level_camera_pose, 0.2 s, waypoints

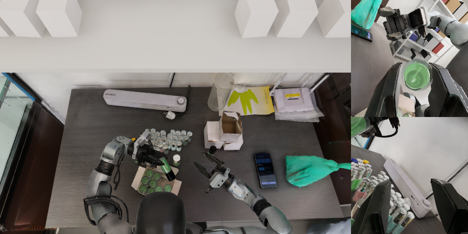R 99 825 210, -79 -9 61, 56 -53 64, 41. L -38 810 199, 93 -3 -37, -31 -60 -74, 29. Camera 1038, 1 91 42, 100 -1 0
R525706303421491561556447564041 L491702300593497463469440426029

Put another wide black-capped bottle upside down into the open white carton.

R528709305426500567560456566042 L491703298591507460469448421000
